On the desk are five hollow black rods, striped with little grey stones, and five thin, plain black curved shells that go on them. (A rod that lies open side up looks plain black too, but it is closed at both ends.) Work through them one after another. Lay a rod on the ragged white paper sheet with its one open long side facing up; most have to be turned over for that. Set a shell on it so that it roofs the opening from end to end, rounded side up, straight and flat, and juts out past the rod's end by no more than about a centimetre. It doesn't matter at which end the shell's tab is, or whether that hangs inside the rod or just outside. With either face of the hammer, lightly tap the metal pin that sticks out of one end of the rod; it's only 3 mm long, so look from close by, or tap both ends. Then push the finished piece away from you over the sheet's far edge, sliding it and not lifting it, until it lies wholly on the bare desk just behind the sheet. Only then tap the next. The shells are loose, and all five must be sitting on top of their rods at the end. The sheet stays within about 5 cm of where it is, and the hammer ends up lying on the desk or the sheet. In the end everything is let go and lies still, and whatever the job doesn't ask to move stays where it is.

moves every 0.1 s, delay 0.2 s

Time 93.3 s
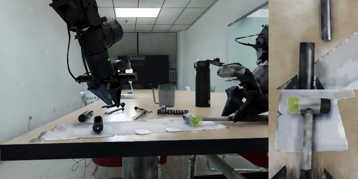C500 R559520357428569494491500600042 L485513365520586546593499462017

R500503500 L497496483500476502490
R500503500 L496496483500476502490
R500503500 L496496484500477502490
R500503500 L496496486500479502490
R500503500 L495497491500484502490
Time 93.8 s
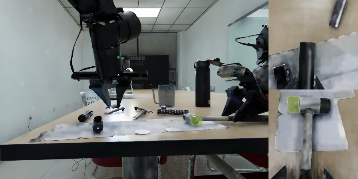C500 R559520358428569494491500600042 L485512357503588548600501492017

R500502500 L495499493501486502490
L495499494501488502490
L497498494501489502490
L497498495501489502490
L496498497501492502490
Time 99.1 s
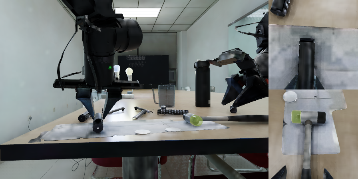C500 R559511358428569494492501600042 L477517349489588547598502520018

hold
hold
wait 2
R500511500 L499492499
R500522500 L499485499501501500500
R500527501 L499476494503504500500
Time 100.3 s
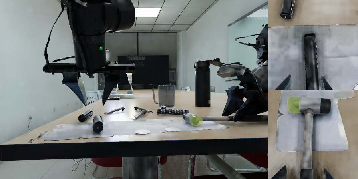C500 R559520357428570494492500600042 L475509342497584554600500506036

R500504500 L500488490510511499500
R500504500 L500490492508509499500
R500504500 L500492492507508499500
R500504500 L500492492506507500500
R500504500 L501493493506506500500
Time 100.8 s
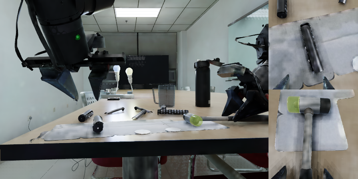C500 R559520358428570494492500600042 L474505335509577563599498487038

R500503500 L500493495505505499500
R500502500 L500493495505504499500
L500493495505504499500
L500494495505504499500
L500495499504503500500
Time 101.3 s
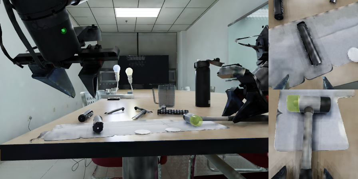C500 R559520358428570494492500600042 L474504331515573566598499479038

L501496501
L501497501
L501497501
L501497501
L500497502
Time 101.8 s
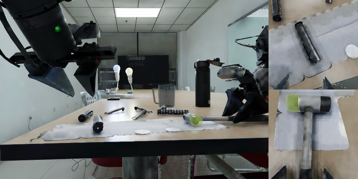C500 R559521358428569494492500600042 L474503330518572568597500475038

L500496502
L500497502
L500497502
L500497502
L500497502
L501497501
L501497501
L500497502
R500500500500499501460 L500497502
R500500500500499501460 L500497502
R500499500500500500473 L500497502
R500499500501500500484 L500497502
R500499500501500500484 L500497501
R500499500501500500484 L500498501
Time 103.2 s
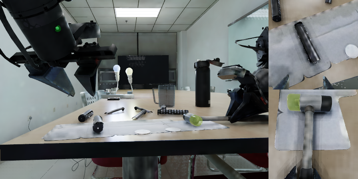C500 R559521357428569493491501600017 L474503330518571568597500475038

R500492500 L485499499
R499485500 L471499497500499499500
R499483500 L473500497
R491473496500499500490 L488501497
R483466491 L498503497
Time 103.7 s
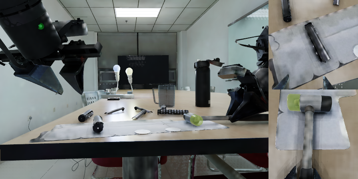C500 R559519358428570493491500600017 L466502330517570570598499478038

R472471485500499499490 L501502498
R466481481500499499490 L501502498
R467490484500499498490 L501502498
R468492486501499498490 L501502498
R468492485502499498490 L501501498
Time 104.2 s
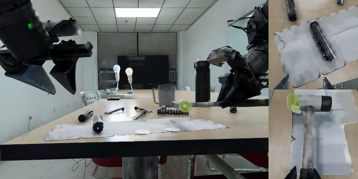C500 R547511351431571490488502599017 L465502330517570569597499477038

R467492484502499498490 L501501498
R466493485 L501502498
R466493486501500498490 L501502498
R466493486501499498490 L501502498
R466493485502499498490 L501501499
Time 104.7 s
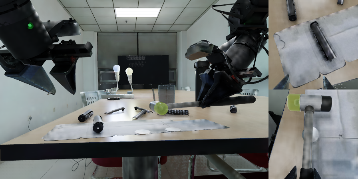C500 R532510343435575489485502599017 L465502330517570569597499477038

R466493484502499499490 L501501499
R467493486502500499490 L500502499
R467494487502500499490 L500501498
R470495488502500499490 L501501498
R474495490502500499490 L501501499
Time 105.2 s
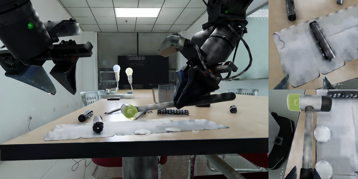C500 R517509334439578487481502598017 L465502330517570569597499477038

R480494494
R485498497
R488501498502500501490
R490502499
R491501500
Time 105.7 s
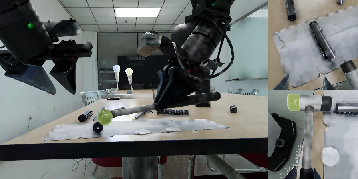C500 R508510330441579486481503598017 L465502330517570569597499477038

R492502500
R494503501
R495503502
R497504503
R497502503
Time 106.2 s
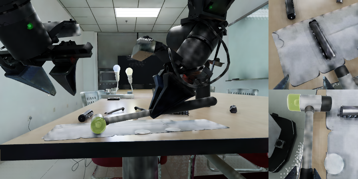C500 R507513329441579486480502598017 L465503330518571568597499476038

R497499503
R497497503
R497497503
R497497503
R497497502
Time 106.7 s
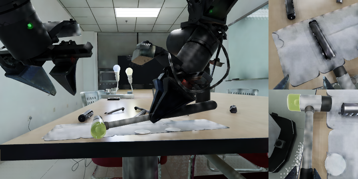C500 R506514329441579487480502598017 L465502330518571568597499476038

R497497502
R498497502
R498497502
R497497502
R497497502
R498497502
R498497502
R497497502
R497497502
R495500504
R493504506
R492502513
R493498519
R494496519
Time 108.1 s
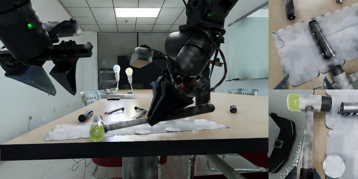C500 R505516330441579486480502598017 L465502330518571568597499476038

R497497511
R498497504
R498497502
R499496498
R500495495
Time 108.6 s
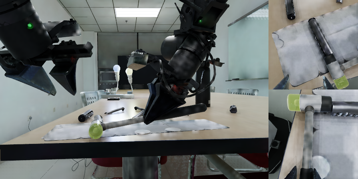C500 R504516335441579487481502598017 L465502330518571568597499476038

R500493493
R499491494
R499492494
R499493494
R499493496
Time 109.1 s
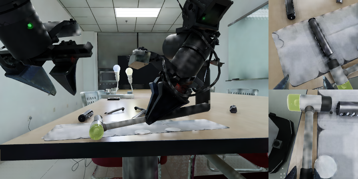C500 R505516332441580486480502598017 L465502330518571568597499476038

R498494500
R497495501
R497495501
R498495501
R498495502
R498495502
R498495502
R498495502
R498495502
R498496502
R498497501
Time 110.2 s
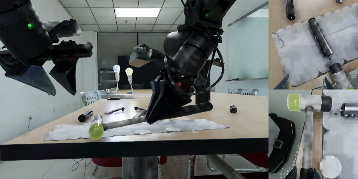C500 R505515330441579487480502598017 L465502330518571568597499476038

R499498501
R499498500
R499498500
R499498500
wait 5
R501492501 L502502501500497500491
R503485502 L505504502500493500491
R516483508 L508507504500487500483
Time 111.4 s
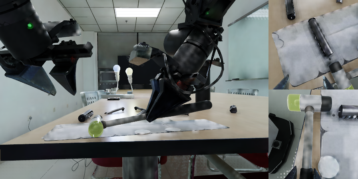C500 R505514331440579488480501598017 L465503330517571568597499476036

R528486512499501502490 L510509505501483500488
R525492509 L506507504501486500493
R525498509499500501490 L504505504501487499489
R527500511499500502490 L506505505501486499490
R533502514498500503490 L508507504501485500495
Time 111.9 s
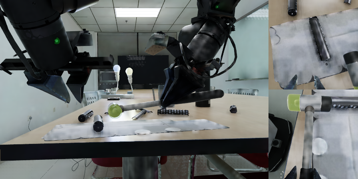C500 R514507336438578489483500598017 L470506331504571570600499494014

R524504509 L503504502501489500500
R522503507498500502490 L503506503501490500500
R525502508498500503490 L506509504501490501500
R534503514498501503490 L508512504501489501500
R524503508 L503507503502492501500
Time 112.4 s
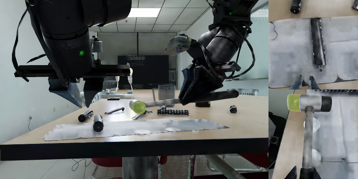C500 R525508342436576490485500599017 L474509333494571570600499509007

R521502507498499502490 L501505502502495500500
R524502508497499503490 L502505502502497500500
R533503512497501504490 L504507503501497500500
R524503506497501502490 L503504503502497500500
R521502505498500503490
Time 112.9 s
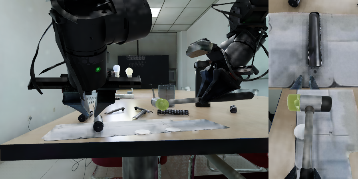C500 R539508349433574492487499599017 L478514334488572569599500517007

R524502508497499503490 L499498501
R532503511497501504490 L498497501
R523503504497501502490 L498498501
R515506501497500503490 L498498501
R512509502497499503490 L498498501
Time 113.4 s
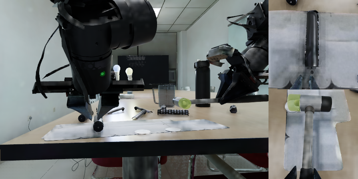C500 R555509356431572495491498600017 L478515334488571569598499518007

R514511503497500503490 L498498501
R510512499497500502490 L498498501
R503512497497499501490 L498498501
R499513496497499501490 L498499501
R499512495497499501490
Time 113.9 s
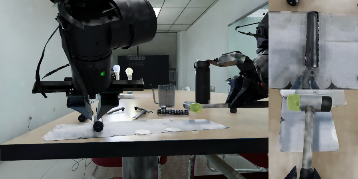C500 R559513359429571495491498600017 L478515334487571569598499519007

R500511495497500501490
R500510495
R500511496
R500511496
R500508495497500501490
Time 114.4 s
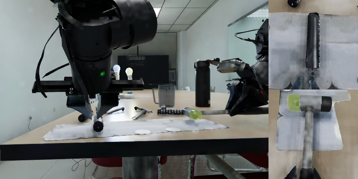C500 R559518359429571495491498600017 L478515334487570570598499519007

R500504495497500501490
R500502495497500501490
R499502495497500501490
R499502495497500501490
R500502495497500501490
R499502495497500501490
R499502495497500501490
R500502495497500501490
R499502495497500501490
R499502495497500501490
R499502495497500501490
R499502495497500501490
R499502494497500501524
R500502495497500501524
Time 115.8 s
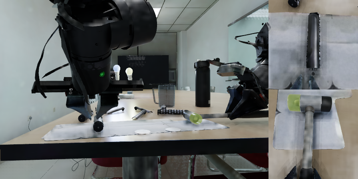C500 R559519359429571495491498600017 L478515334487570570598499519007

R500502496498499501519
R502503497
R503504497
R503504498
R503504498
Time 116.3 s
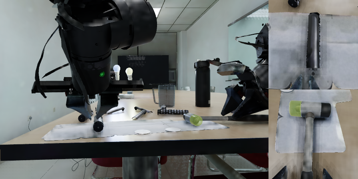C500 R558518358427569494491499600040 L478515334487570570598499519007

R502495497 L502503500
R502487497 L503507500
R500477499498503498500 L504513501
R498471502499506498500 L506518502499499501500
R493479507498512498500 L505514505
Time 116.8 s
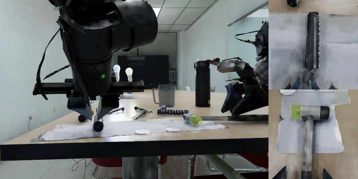C500 R558514358427569494492500600040 L479517335487570570598499519007

R490491510498517498500 L503508507500501500500
R488499514498520498500 L501503511
R489501518498522498500 L499502514500503500500
R489501520499523498500 L498503515499504500500
R489501520499523498500 L499503516499505500500
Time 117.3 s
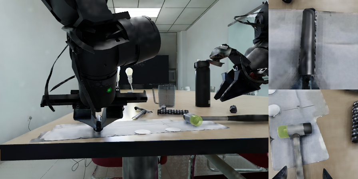C500 R553508362429569511517502599040 L479520339486569571598499520007

R490501521500523497500 L499503517498504500500
R492501521500524497500 L500503518498504500500
R493501522500524497500 L500502517499504499500
R493500522500525497500 L501501517499504499500
R492501522500525497500 L502502513499504499500
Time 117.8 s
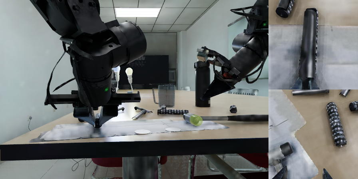C500 R546508369436570532548504588040 L477520347489570571599500516007

R493500523500525497500 L503502509499503500500
R494499523501525497500 L504502505
R494498523501526498500 L504502502
R494498523501526498500 L504502500
R494497523502526498500 L504501500
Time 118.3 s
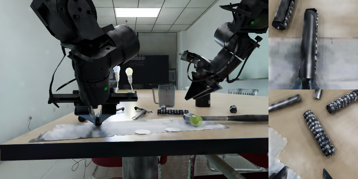C500 R539508376452573549574505567040 L476520351490570571599500514007

R495498523502526497500 L504501500
R495498523502526497500 L504501500
R495498523501526498500 L503502500
R495498522502526498500 L503502500
R496498521501526498500 L503502500
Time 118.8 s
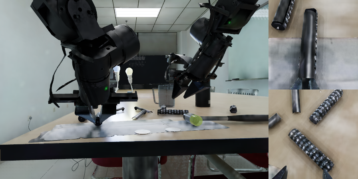C500 R533508383470574560591504541040 L476520351490570571599500514007

R496499520501526497500 L503502500
R497499519501526497500 L504502500
R498499516501524497500 L504502500
R502499512501519498500 L503502500
R504499511502517497500 L503502500
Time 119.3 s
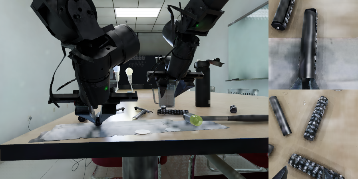C500 R526508391494575566600503506040 L476520351490570571599500514007

R504498511502515497500 L504502500
R503498510502514497500 L504501500
R503498509502513497500 L504502500
R505498508503511496500 L503502500
R505498507502510496500 L503502500
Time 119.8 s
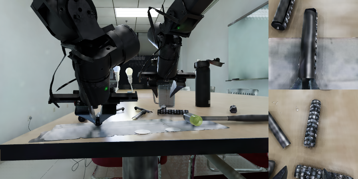C500 R524508395505576565599503489040 L476520351490570571599500514007

R504497508502511497500 L504502500
R505497507503509497500 L504502500
R507498505503507496500 L503502500
R508498505503505496500 L503501500
R508497504503504496500 L504501500
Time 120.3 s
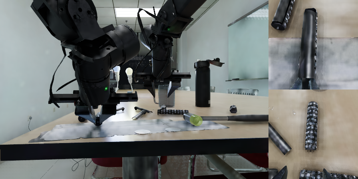C500 R523508396511576564598502481040 L476520351490570571599500514007

R507497504503504497500 L504502500
R507497504503504497500 L504502500
R507497504503503497500 L503502500
R507497504503503496500 L503502500
R507497505503503496500 L504502500
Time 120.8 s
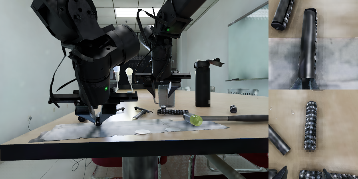C500 R523508396511576563598502480040 L476520351490570571599500514007

R507497504503503497500 L504501499
R507496504503503497500 L504501500
R507497505503503497500 L503502500
R507497505503503497500 L503502500
R507497504503503497500 L503502500
R508499509503503497500 L503502503
R508502513503503496500 L503501506
R510508522503502497500 L502501512
R512512527503501497500 L501501517
R512514530503501497500 L501502519
R512513528503501497500 L502501518
R510507520503502497500 L503501512499502499500
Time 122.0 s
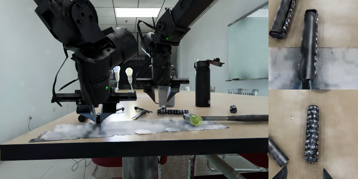C500 R524513403511577563598502481040 L476520356490570571599500514007

R508508514504502497500 L502501512
R505509511504501497500 L502502514
R505509510503502497500 L502502513
R507507507503503497500 L503501511
R507502506503503497500 L503501510
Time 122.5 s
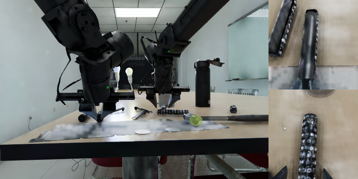C500 R526520409510577564598502482040 L475520363489570571599500514007

R507500506504503497500 L503501509
R507500506504503497500 L502502508
R507500506503503497500 L504501506
R507499505503503497500 L504501507
R507498505503503497500 L503501508
